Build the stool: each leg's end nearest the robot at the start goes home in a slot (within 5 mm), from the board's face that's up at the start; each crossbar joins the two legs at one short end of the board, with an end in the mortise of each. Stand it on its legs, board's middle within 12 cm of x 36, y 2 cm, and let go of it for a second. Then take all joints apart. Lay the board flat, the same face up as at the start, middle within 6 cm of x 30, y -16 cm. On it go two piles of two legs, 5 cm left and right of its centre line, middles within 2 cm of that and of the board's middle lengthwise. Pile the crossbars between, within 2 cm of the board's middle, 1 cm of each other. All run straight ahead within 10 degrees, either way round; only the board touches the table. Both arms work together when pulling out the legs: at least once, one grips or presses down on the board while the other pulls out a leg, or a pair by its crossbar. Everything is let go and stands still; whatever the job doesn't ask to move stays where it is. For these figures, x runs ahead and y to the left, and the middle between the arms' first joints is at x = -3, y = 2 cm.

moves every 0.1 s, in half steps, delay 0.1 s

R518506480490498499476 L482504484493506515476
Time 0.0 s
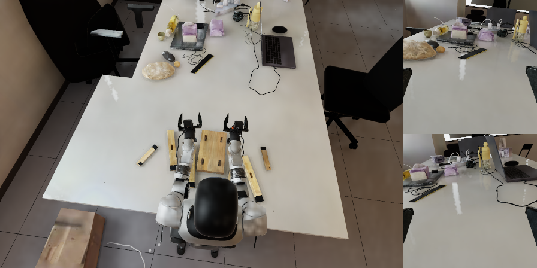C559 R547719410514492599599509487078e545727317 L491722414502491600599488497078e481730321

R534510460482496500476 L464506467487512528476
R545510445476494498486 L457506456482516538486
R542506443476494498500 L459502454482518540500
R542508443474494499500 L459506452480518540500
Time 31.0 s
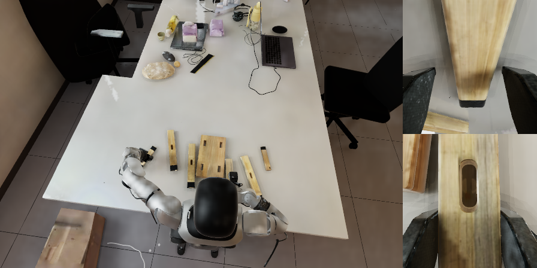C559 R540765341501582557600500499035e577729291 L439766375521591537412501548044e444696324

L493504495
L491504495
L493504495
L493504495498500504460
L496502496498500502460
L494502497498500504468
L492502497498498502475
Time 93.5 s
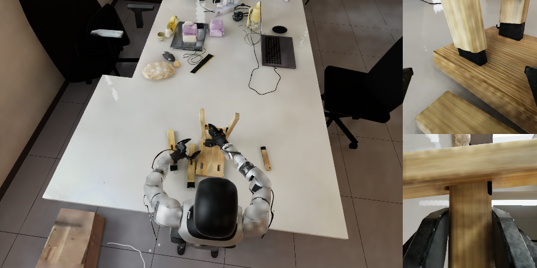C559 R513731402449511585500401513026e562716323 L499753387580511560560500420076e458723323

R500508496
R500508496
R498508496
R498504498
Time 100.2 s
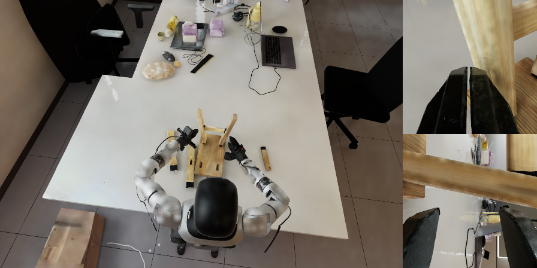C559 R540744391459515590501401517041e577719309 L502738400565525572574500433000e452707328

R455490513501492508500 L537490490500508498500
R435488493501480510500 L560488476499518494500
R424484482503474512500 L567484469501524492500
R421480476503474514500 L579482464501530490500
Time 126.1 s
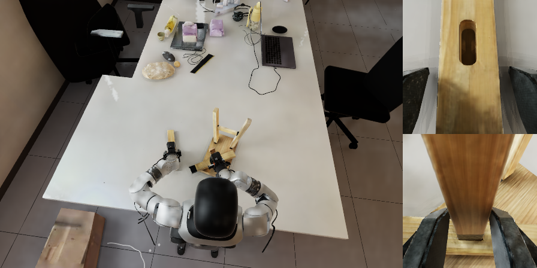C559 R519741366476551583591482538026e569725311 L468765384490571570599501514053e446717317

R502512502
R502512502
R504516502
R502516502
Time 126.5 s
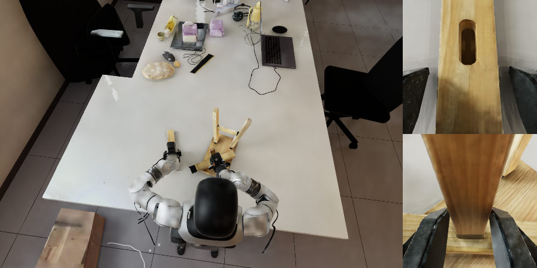C559 R519743366476551583591482538026e570725310 L468765384490571570599501514053e446717317

R502514502
R502514502
R502514502
R502514502
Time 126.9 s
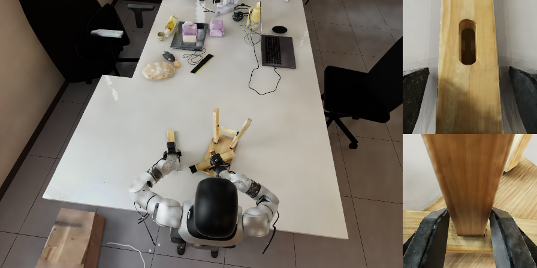C559 R519746367476551583591482538026e570726309 L468765384490571570599501514053e446717317

R502508500
R502506500
R502506498
R502506498
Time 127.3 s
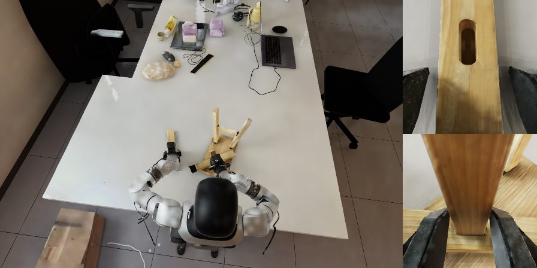C559 R519746367475550583591482538026e570726309 L468765384490571570599501514053e446717317

R502506498
R502506498
R502506498
R502506498
R502506498
R500500500
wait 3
R504510496496500498490 L500500500500500500460
R507522489494500497490 L500500500500500500460
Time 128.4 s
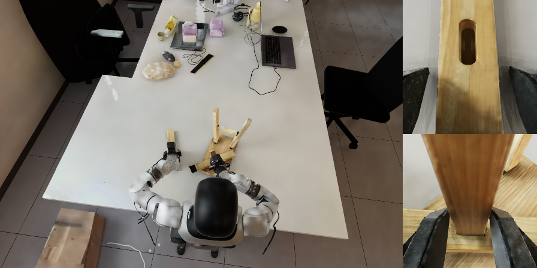C559 R519746367476550583591482538026e570726309 L468765384490571570599501514047e446717317

R509532485489498493490 L500500500500500500460
R512542481485498491490 L500500500500500500466
R513550474483498488490 L500500500500500500466
R517558472480498486490 L500500500500500500466
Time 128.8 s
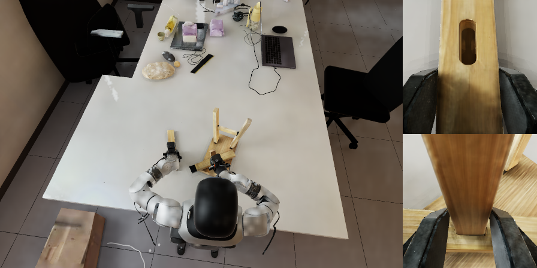C559 R520746367475550583591482538026e570726309 L468765384490571570599501514035e446717317

R517562468478498486490
R519564468476496484490
R519564468476496484490
R519564468476496484490
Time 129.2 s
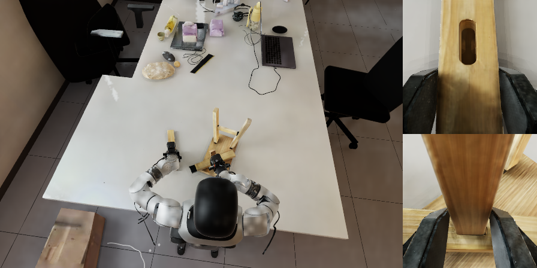C559 R520746367476550583591482538026e570726309 L468765384490571570599501514035e446717317

R519558470480498486490
R517552472483498488490
R514538480487498489490
R509526487493500493490
R505512493498500496490
R500496500502500500490
R498486500502500500490 L498496500
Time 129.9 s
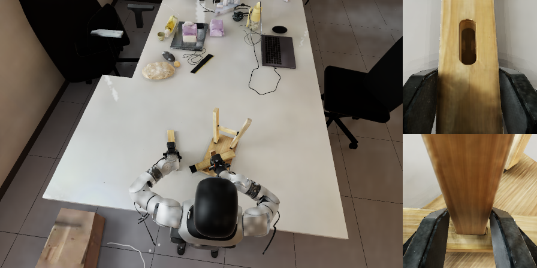C559 R520747367476550583591482538026e570726309 L468765384490571570599501514035e446717317

R496478500502500500490 L500492500
R492464501 L500468500e496496496
R488450503 L498446500e490490497
R481430510505500506490 L496412502
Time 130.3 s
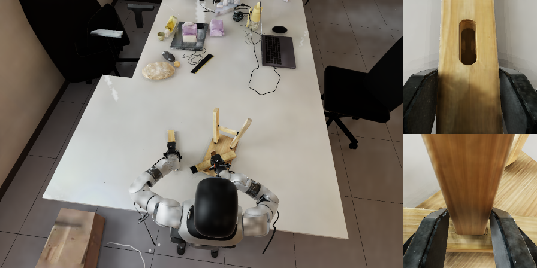C559 R520745366477553582590480538026e570725310 L468763384490572569599501513035e446716317

R477424514505500506490 L494392503
R483446510505500506490 L500420502
R490472505 L502462500
R498486504 L500492498
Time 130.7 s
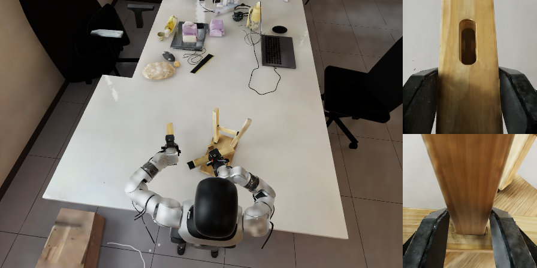C559 R517736368476551582590480538026e567722315 L468749384489571570599501514035e443711318

R496486504 L496492502
R496486504 L496492502
R496486504 L496492502
R496488504 L498494502
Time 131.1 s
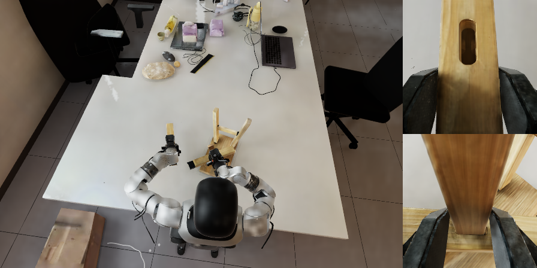C559 R517736368477551583591480538026e567722315 L468748384490571569599501514035e443711318

R496490502 L498496502
R496494500
R498496500
hold
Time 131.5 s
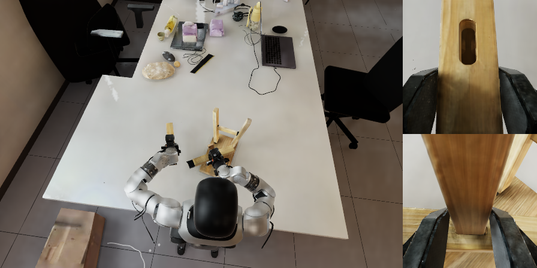C559 R517735368476550583591481537026e568722315 L468748384490571570599501514035e443711318

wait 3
R525488491 L502500498
R552476483 L504500496500502500490
R566470473 L504500496500504500490
R565470469498496502490 L513502489500514500490
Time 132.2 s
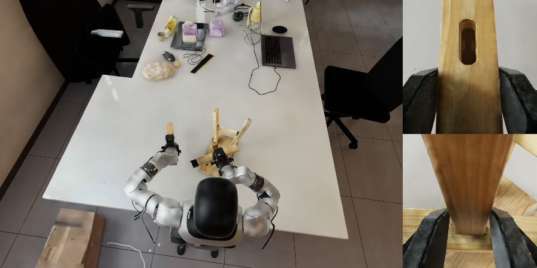C559 R523732367477549584591481536026e572720313 L468747384490571570599501514035e443711318

R563470467498492504490 L522504480498522500490e494512484
R550476475500494504490 L522506480498522500490e499516486
R532480479503486510490 L530500479500530500490
R518484478503478514490 L538498474502538500490
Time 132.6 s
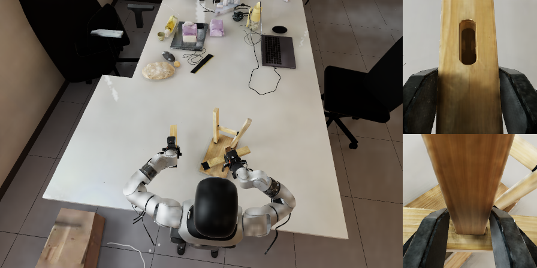C559 R533727362473549583590483540026e583715305 L471748381498572570600500503035e442712316

R516488482508472517490 L544502463500544500490
R505484487512468521490e517510430 L546502463500546500490
R499488488514466521490e509514435 L549502465500546500490
R501486492516468518490 L549506465500548502490e495502490
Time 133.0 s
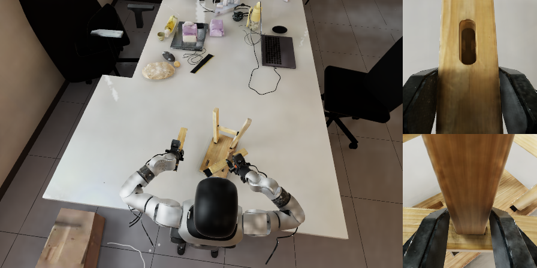C559 R534727357450542576582494557026e588715292 L479747376519571568597499474035e440710313

R503486492514468521490 L549508465498548502490e497502494
R503490490514466521490 L545508467498546502490
R503494486512466521490 L547504473500546500490
R503496488512466519490 L544506475500546502490
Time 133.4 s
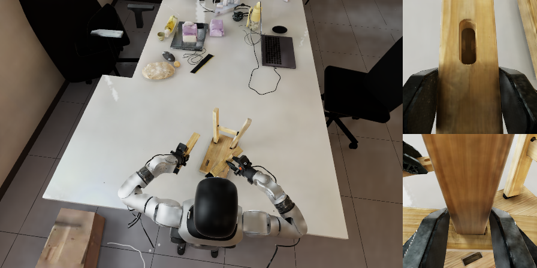C559 R533725355432530567570500571026e588717285 L487747371535571561587499452035e439709313

R501498486510466519490 L546508477498546502490
R500502482508466519490 L544510477498546502490
R501506486503478514490 L544512481498546502490
R503508492501490506490 L545512483498546502490
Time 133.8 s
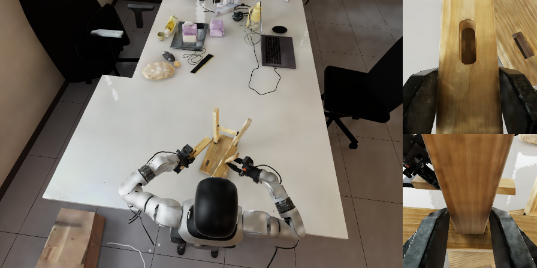C559 R533723352417517553554502584026e587719284 L495746368550570550571500429035e440708316

R504508496 L547510487498546502490
R502506498 L543512490496546502490
R502508498 L545514491496546502490
R502506498 L544512495498546502490
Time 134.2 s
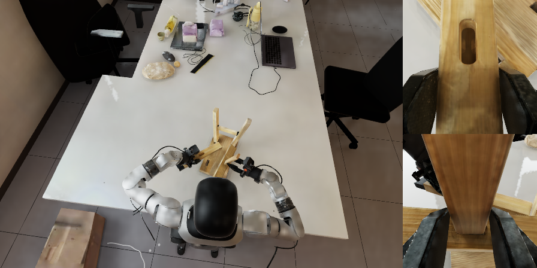C559 R533723352415515551552502586026e586719284 L504746367562571534548500412035e443707320

R502506498 L546512495498546502490
R502504498 L542512498498544502490
L536522498498540502490
L532530499498536502490
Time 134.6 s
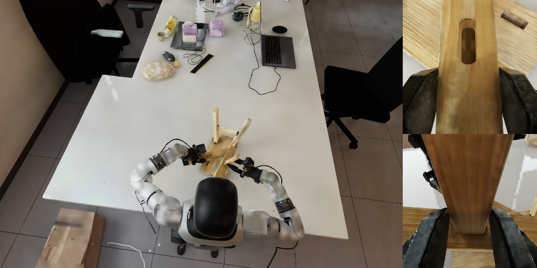C559 R533724351415515551552503585026e586719284 L512747366569571516522500403035e449707326

L520538500498524502490
L510540501500512502490
L504536500500506502490
L506532495
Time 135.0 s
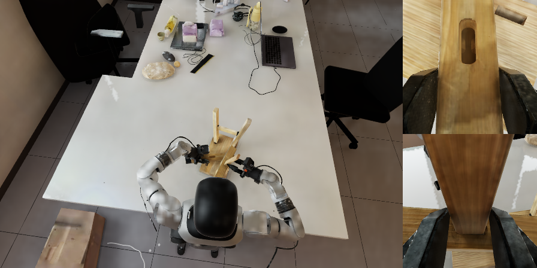C559 R533724351415515551552503585026e586719284 L515752367570571507510500400035e454709329

L505528493
L503524494
L503524494
L503524494
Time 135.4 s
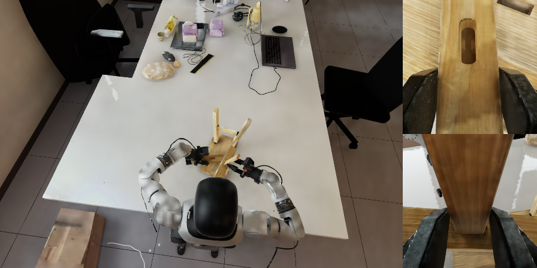C559 R533724351415515551552503585026e587719284 L515756367570571506509500400035e455710329

L503522494
L503516494
L505510493
L505508493
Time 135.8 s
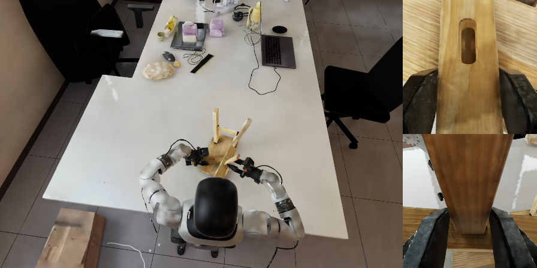C559 R533724351415515551552503585026e587719284 L515758367570571507509500400035e456711329

L505508491
L505508491
L505506491
L504504496
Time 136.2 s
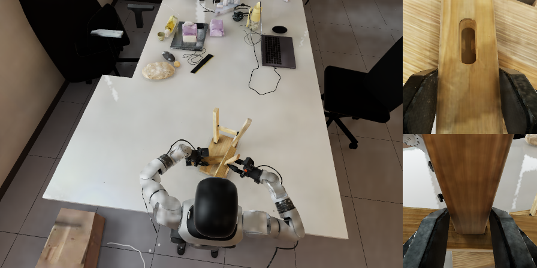C559 R533724351415515551552503585026e587719284 L516758367570571506509500400035e456711329

L502502498
hold
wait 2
L500500498500500500522
L498498498500500500522
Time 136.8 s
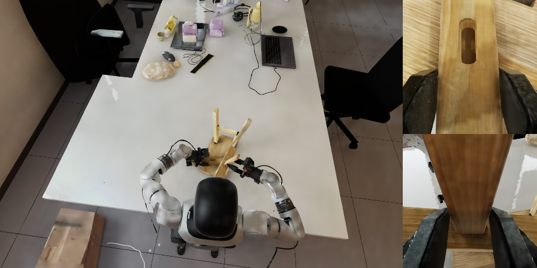C559 R533724351415515551552503585026e587719284 L516758367570571505508500400036e456711329

L492478499500500500518
L486458499
L476434500501498494500
L478418496503498486500
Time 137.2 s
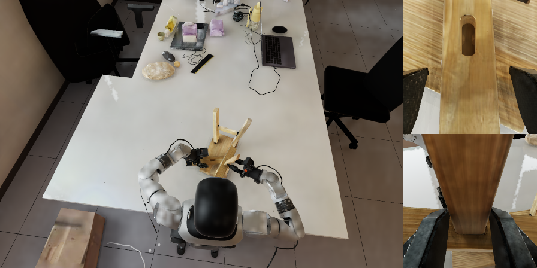C559 R533724351415515551552503585026e587719284 L513754366569572506508500400055e453709328

L481432496503496486500
L479438492504494476500
L475440491504492465500
R496500500 L465430494510488457500
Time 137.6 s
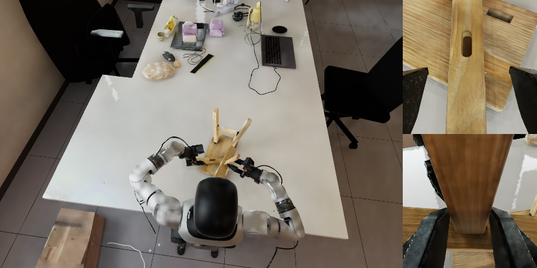C559 R533724351415515551552503585026e586719284 L509745365575565509511500401055e447706324

R494500501500498502490 L473424491513490452500
R486500499502492504490 L469422493513488452500
R478500500503488508490 L467422495515486452500
R470500501503486510490 L467420495515488452500
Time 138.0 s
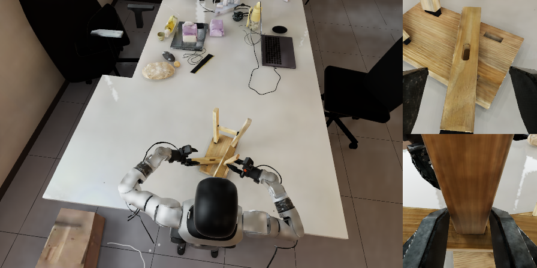C559 R532724351414514549550503587026e586720285 L502736363588544517519500402055e439706315

R464500500503484512490 L465420496515488452500
R458502500503480512490 L461420496515486452500
R456502499503478512490 L457422496515486452500
R456502499503478512490 L467428493514492458500
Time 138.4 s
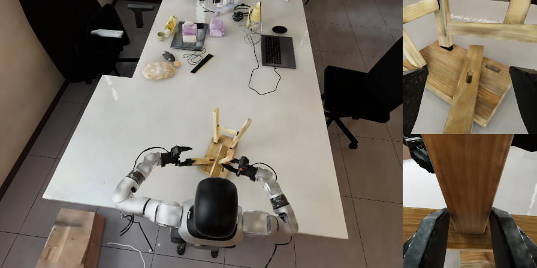C559 R526724352409507540541503591026e583723289 L496726360595518526527500404055e435706307

R456502499503478514490 L479434492512498463500
R454502499505476514490 L509450487507512475500
R454502499505476514490 L532466481504524483500
R457504496505478512490 L550482477499532494500
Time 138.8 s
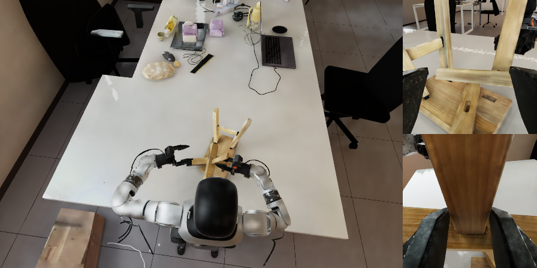C559 R518724352404498528528503596026e579727295 L495716358597498524524501403055e435707304

R461502496503482510490 L548496477496532498500
R468500497503484508490 L542502482496528502500e519520528
R478500496503488506490 L525508487496516502500
R482498498502490504490 L517504492498512502500
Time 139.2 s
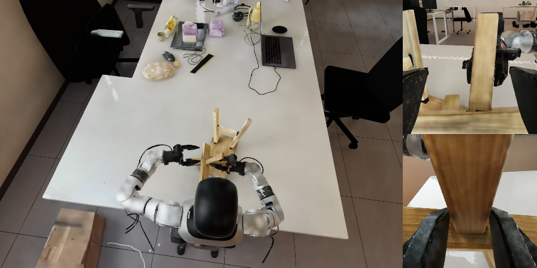C559 R513724352402492519519502598026e574729299 L504714355600495505505500400055e438710310

R482498498502492504490 L516498494500512502500
R480496498503490506490 L519496492500512500500
R481496496503492506490 L517502492498510502500
R481496496502492504490 L515502492498510500500
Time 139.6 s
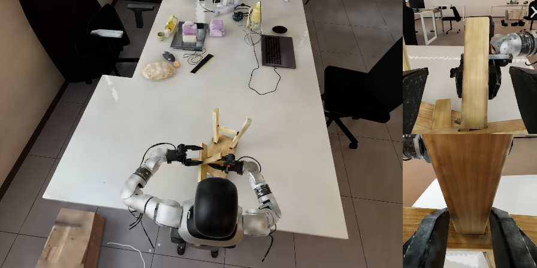C559 R511724352402490515515502599026e572729301 L508714353600496498498500400055e440712313

R481496496502492504490 L515500492498510500500
R484496498500492504490 L514500495498510500500
R484494498500492504490 L512500495498508502500
R488494497502494502490 L506502497
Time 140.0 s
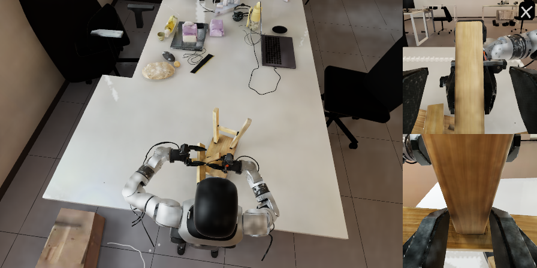C559 R509724352401488512512502599026e571730302 L511714352600496492492500400055e442713315

R489494495
R492494497
R492496497
R492496497
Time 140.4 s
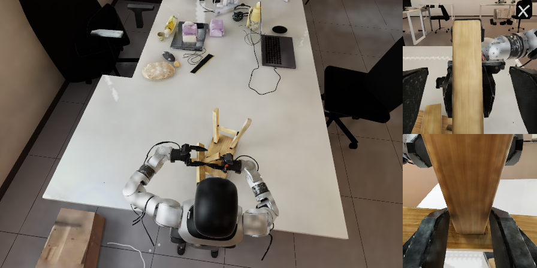C559 R509724352401488511511501599026e571730303 L511714352600496491491499400055e442713315

R494496497
R496496498
R496498498
hold
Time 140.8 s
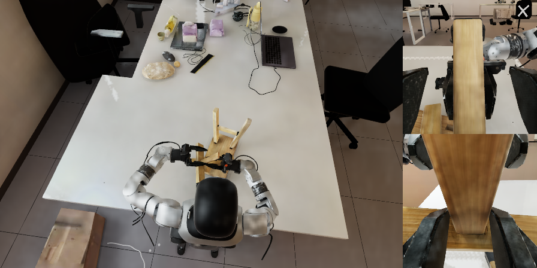C559 R508724351401487510510501600026e570730303 L511714352600496491491499400055e442713315

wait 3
L512500499
L524502498
L530504497
L522508496
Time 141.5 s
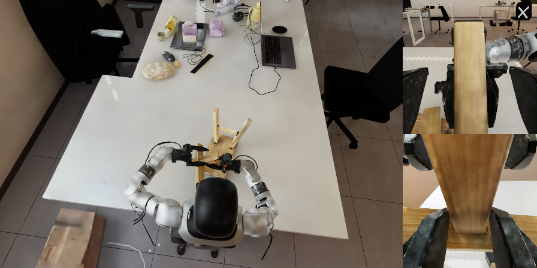C559 R508724351401487509509501600026e570730303 L513714352599496491491499400055e443713316

L516508498
L516506498
L520506496
L520506496
